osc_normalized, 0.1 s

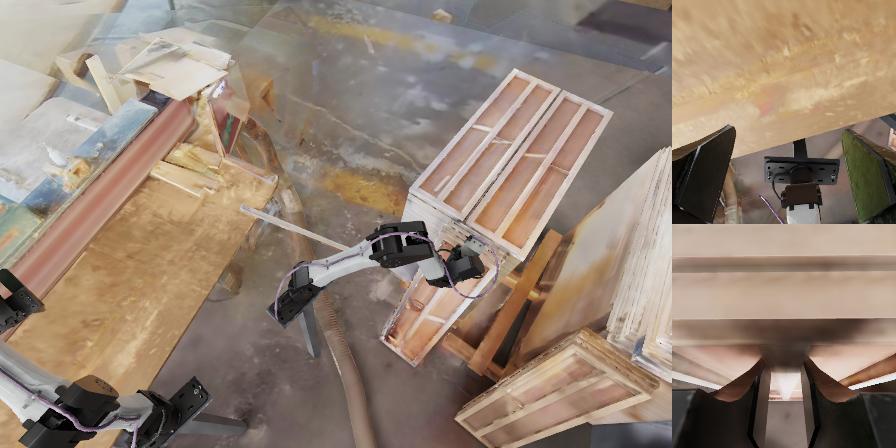R -281 -698 -98, 6 -84 -54, -100 -8 0, 24. L 278 272 309, 50 0 -87, 1 -100 0, 87. Camera -335 -32 1060, 35 -36 -86, -72 -69 0

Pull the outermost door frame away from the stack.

[0.024, 0.048, 0.035, -0.015, -0.003, 0.002, 1.00, 0.000, 0.000, 0.000, 0.000, 0.000, 0.000, -1.00]
